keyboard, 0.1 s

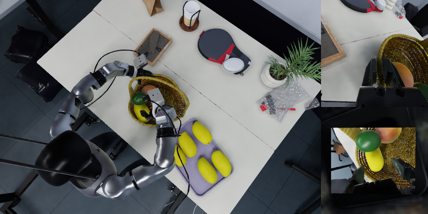R -49 972 260, -46 84 30, 85 32 41, 73. L -40 1000 429, 85 53 1, 26 -39 -88, 11. Camera 1075, 0 96 27, 100 0 0

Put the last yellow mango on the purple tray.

R> a6 f8 w2 i1 j1 L> x11
